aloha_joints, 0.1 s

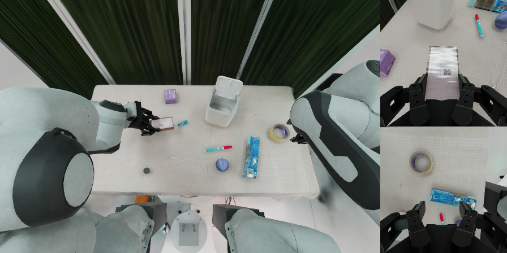R joints -8 -31 -11 -150 -6 120 31, 351 -374 279, 0 0 -100, -100 0 0, 60. L joints -18 7 24 -147 -74 130 100, 438 171 105, 16 -69 -71, -97 -23 0, 51. Camera 109 2 873, 39 1 -92, 3 -100 0
[-0.322, 0.124, 0.416, -2.573, -1.289, 2.274, 1.737, 0.60, -0.141, -0.540, -0.185, -2.626, -0.108, 2.090, 0.537, 0.71]

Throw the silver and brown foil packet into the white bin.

[-0.329, 0.098, 0.419, -2.576, -1.248, 2.282, 1.731, 0.60, -0.141, -0.540, -0.185, -2.626, -0.108, 2.090, 0.537, 0.71]
